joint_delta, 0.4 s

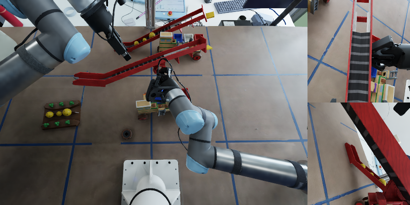R joints 16 -58 90 -39 45 -17, 508 -40 182, 87 28 -41, 49 -31 82, 6. L joints -54 -135 -89 -99 -153 3, 518 85 293, -26 -45 -86, -87 -28 41, 69. Camera 184 -5 699, 32 -2 -95, -3 -100 1

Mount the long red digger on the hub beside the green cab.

R500500500500500500495 L510495533452496482499
